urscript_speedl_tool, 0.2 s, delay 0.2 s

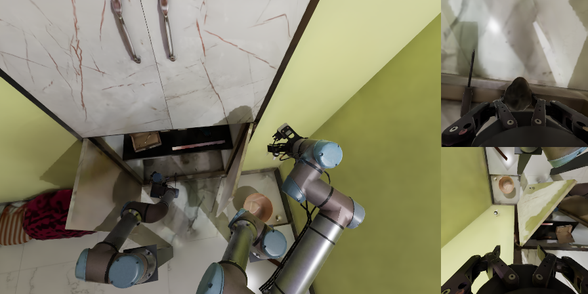R 319 786 358, -8 87 48, -98 0 -18, 87. L -368 1967 483, -5 99 16, -95 0 -30, 63. Camera 1399, 8 92 39, 100 -9 0

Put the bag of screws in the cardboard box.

speedl(in_tool([0.000, 0.000, 0.000, 0.00, 0.00, 0.00]), a=5) # right
rq_move(0) # right
speedl(in_tool([-0.006, 0.000, -0.043, 0.00, 0.00, 0.00]), a=5) # left
rq_move(98) # left
